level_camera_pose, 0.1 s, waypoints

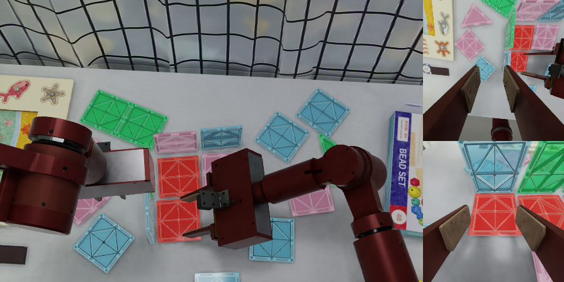R -34 885 260, -77 64 -7, -8 2 100, 55. L -147 751 258, -1 99 14, 100 0 9, 27. Camera 917, 0 91 41, 100 0 0
R492721315423564493492502600055 L463688315499599514600500509027

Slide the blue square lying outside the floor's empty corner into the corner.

R492721315423564494493500600055
